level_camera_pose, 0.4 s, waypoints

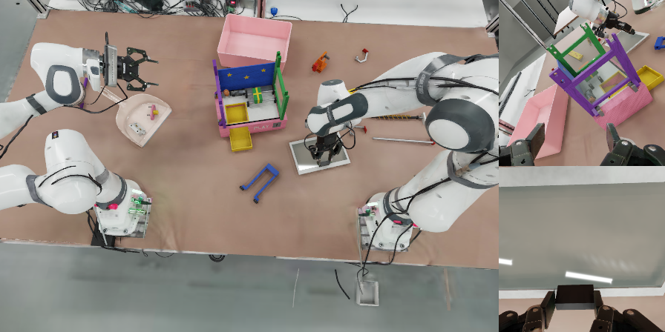R 323 1050 379, 12 86 -50, 97 0 23, 44. L -328 800 623, 88 44 17, -12 55 -82, 68. Camera 1090, 1 95 32, 100 -1 0
R581763345512586450597500523044 L418700406588544517488555418068

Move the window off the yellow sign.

R581763345511586450597500523004 L418700406588544517488555418069
